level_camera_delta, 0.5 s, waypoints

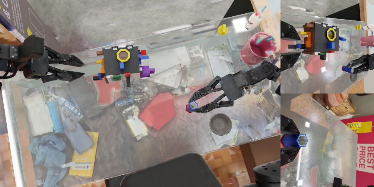R 182 921 148, -80 50 -35, -40 0 92, 27. L -188 825 245, 73 68 6, 8 0 -100, 26. Camera 961, 0 98 20, 100 0 0

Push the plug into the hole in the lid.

R500500500500500500515 L500500500500500500499
